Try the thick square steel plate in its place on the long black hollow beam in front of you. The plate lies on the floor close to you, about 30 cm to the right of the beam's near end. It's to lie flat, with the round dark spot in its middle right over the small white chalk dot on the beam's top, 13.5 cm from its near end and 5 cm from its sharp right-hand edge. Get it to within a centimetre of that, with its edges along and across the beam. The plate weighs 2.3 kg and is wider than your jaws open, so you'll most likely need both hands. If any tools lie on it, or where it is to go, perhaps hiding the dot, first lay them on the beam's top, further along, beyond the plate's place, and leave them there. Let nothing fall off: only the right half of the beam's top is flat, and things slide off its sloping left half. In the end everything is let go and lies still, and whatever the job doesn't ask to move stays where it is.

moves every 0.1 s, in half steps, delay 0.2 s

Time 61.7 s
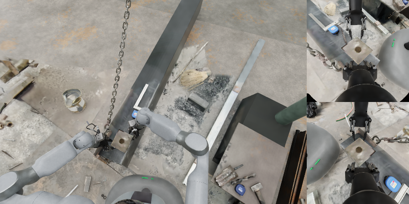C564 R459808326463591481461503592052e555708290 L428806313535593515539500408050e347701243

R437466452494490515490 L551458527511508488490
R437466452492488513490 L551458527511506488490
R437466452492490513490 L553458526510506486490
R437466452494490513490 L551458527511506488490
R437466452494490513490 L551458527511506488490
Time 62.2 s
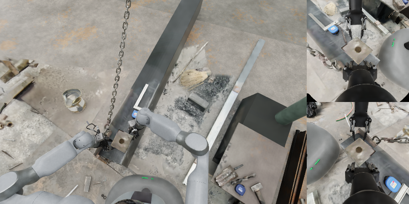C564 R458808326463591480460503592052e555708290 L428806313535593515539500408050e347701243

R437466452494490513490 L551458527511506488490
R437466452492490513490 L551458527511506488490
R439470451492490513490 L553462526511508488490
R438474449493490515490 L553466526511508488490
R440482449494490515490 L555474524510508486490
R441488446492490513490 L558480520510508486490
R443490443492490513490e492528496 L558482520510508486490
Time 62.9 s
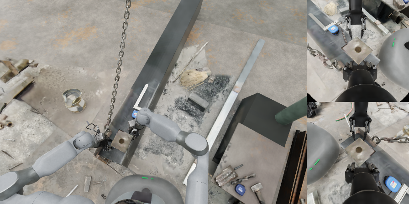C564 R458809326462591481461503592051e555710290 L428807313535593515539501408050e347701243

R443488443492490513490e494532496 L558480520510508486490
R441484446492492513490 L557478525511508488490
R441482450492492513490 L558476527513508487490
R439476451492492513490 L556472527510508486490
R438478449493490515490 L553472526510506486490
